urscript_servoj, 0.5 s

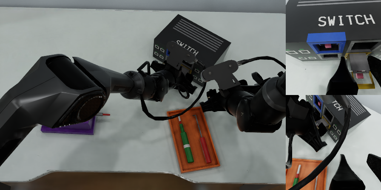R joints 25 121 -29 26 -41 -22, 343 -214 106, 69 -2 -73, 24 -94 25, 47. L joints -46 159 -102 -31 -16 27, 442 -126 36, 60 -47 -65, -62 -78 -1, 45. Camera 1 0 707, 48 -1 -88, 0 -100 1
servoj([0.4321, 2.1127, -0.5130, 0.4486, -0.7174, -0.3823]) # right
rq_move(134) # right
servoj([-0.8063, 2.7818, -1.7844, -0.5357, -0.2868, 0.4691]) # left
rq_move(140) # left

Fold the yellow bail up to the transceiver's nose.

servoj([0.4069, 2.1595, -0.5237, 0.4888, -0.7679, -0.4615]) # right
rq_move(131) # right
servoj([-0.8276, 2.6588, -1.4805, -0.3492, -0.5046, 0.2417]) # left
rq_move(138) # left
